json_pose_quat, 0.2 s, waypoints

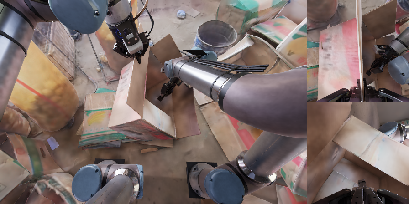R 392 -19 326, -66 61 -44, -27 35 90, 0. L 435 78 570, 0 -19 -98, -3 -98 19, 5. Camera 82 0 945, 42 3 -91, 3 -100 -1
{"right": {"position": [0.392, -0.019, 0.326], "rotation": [0.229, 0.308, -0.790, -0.477], "gripper": 0.000}, "left": {"position": [0.435, 0.078, 0.570], "rotation": [0.095, 0.995, -0.016, 0.002], "gripper": 0.005}}

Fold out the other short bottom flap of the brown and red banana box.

{"right": {"position": [0.389, -0.016, 0.325], "rotation": [0.236, 0.309, -0.783, -0.485]}, "left": {"gripper": 0.000}}
